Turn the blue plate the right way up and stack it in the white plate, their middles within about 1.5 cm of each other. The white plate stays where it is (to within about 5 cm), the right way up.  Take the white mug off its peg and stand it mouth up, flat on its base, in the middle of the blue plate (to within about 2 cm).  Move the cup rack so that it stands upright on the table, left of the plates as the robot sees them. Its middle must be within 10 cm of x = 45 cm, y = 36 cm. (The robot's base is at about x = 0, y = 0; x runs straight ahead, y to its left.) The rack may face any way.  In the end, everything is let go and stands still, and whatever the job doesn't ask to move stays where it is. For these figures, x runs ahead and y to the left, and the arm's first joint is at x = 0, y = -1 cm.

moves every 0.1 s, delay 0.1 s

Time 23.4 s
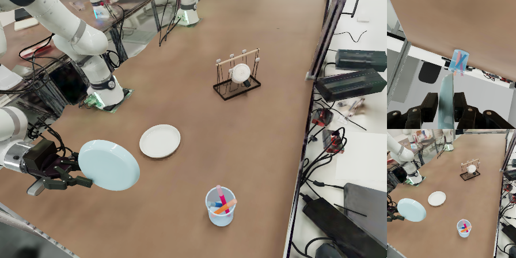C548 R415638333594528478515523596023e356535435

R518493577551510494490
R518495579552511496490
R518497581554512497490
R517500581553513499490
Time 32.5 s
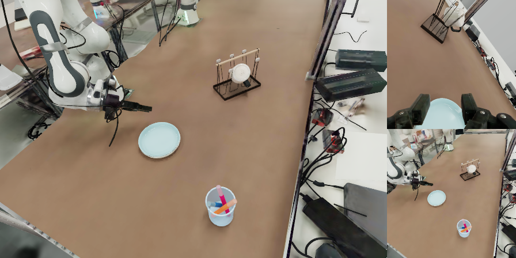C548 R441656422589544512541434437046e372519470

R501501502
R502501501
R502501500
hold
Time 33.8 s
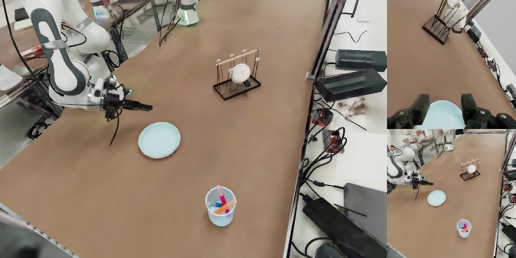C548 R442655423589544514543433440046e372519471

R521495507484478496500e503502487
R525495508481474495500e504503484
R529495510478470493500e506504480
R533495512476466492500e507505476
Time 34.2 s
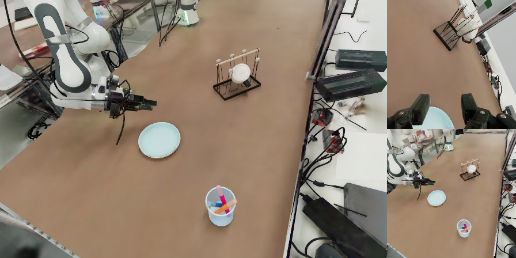C548 R446652425586546524552424461046e373519471

R536495514474463490500e509506472
R538496516473459487500e510507469
R540496518472456485500e512508466
R541496519472453483500e514509465
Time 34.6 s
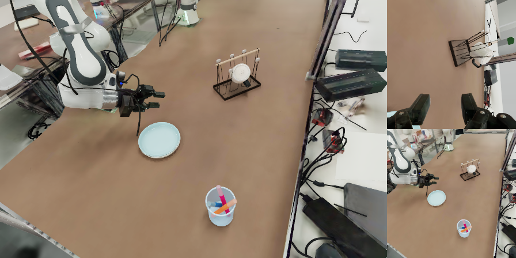C548 R455649429577549541553415504046e376519470

R542496520471451480500e517510465
R543496521471449478500e519511465
R542496522472446476500e522512466
R541496522473444474500e524513467
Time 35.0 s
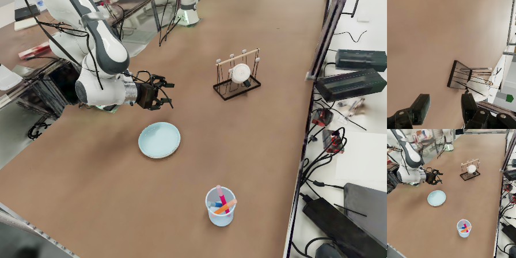C548 R467645436559555559524418552046e379520466

R541496523474443472500e526514468
R542497523475441470500e528515470
R542497524477439469500e530516472
R544497524479438469500e533517474
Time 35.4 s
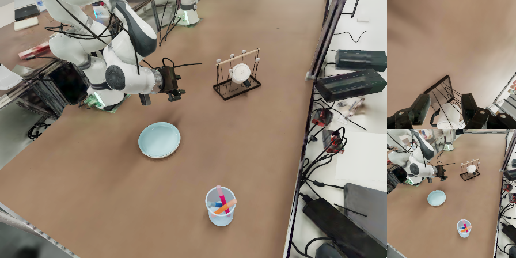C548 R477642444535563569468439573046e385522463

R545497524481437469500e534518476
R546497524482436469500e536519478
R547496524484435469500e537519480
R547495524487435470500e538520483
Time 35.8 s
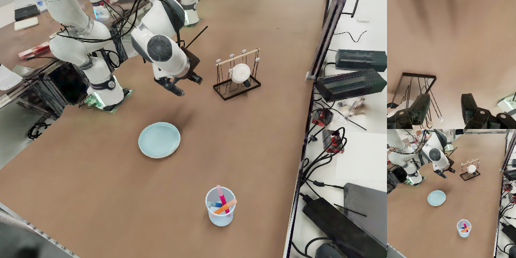C548 R489638452511575566415473545046e392525461

R548494524489435471500e538521485
R549494523490436472500e539522487
R550494523491437474500e539523489
R551493523492438476500e539523492
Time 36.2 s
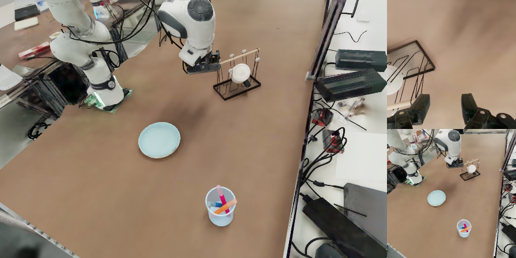C548 R501634460494585552401503484046e400528461

R551492524493439478500e539524494
R551492524494441480500e539524496
R550491524494443482500e538525498
R549491524494445484500e537525500
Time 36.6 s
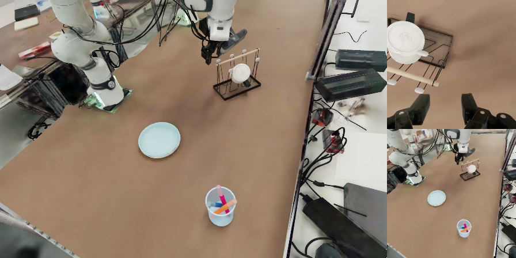C548 R514628468488593534430516430046e408531463

R548491524495447486500e536525501
R546491524495450487500e535525502
R544491523495453489500e533524503
R541492522496457491500e531524503
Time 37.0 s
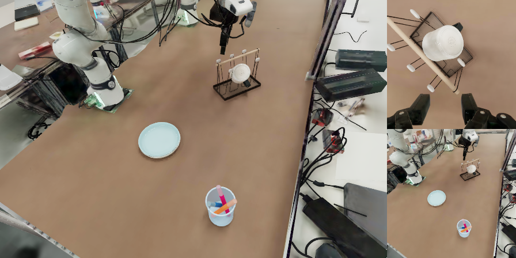C548 R527622475491598516477514404046e414534467

R538493521496460493500e530524504
R536495519497464494500e528523504
R533497517497467495500e527522503
R529499515497471496500e524521502
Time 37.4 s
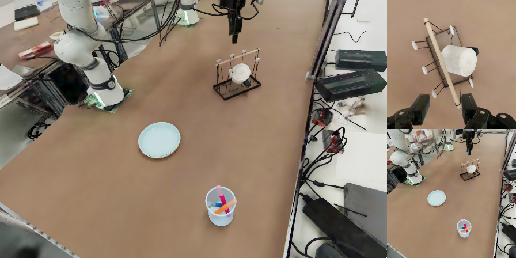C548 R536615482496600505515505401046e419537471

R525501513498475497500e522520501
R521504511499479499500e520519500
R517506508500483500500e519518499
R514509504501487501500e517517497
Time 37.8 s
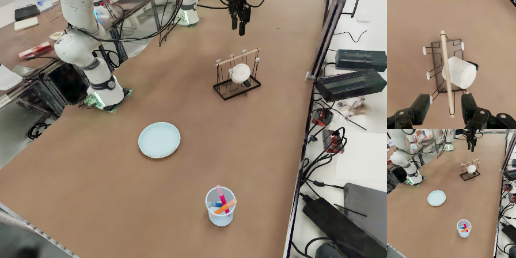C548 R542611487501600498536498407046e422539473

R511512502502491502500e515515496
R508514500503494502500
R507515499503495503500
R506515499503495503500
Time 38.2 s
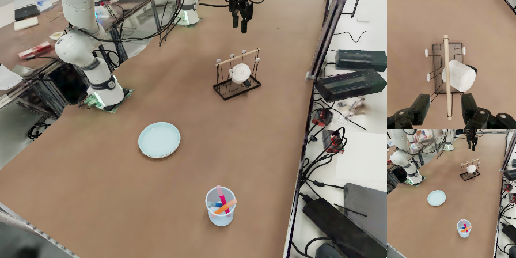C548 R544610488502600498540497409046e423540474

R506515499503495503500
R506514500503496502500
R504512501502498502500
R502507501
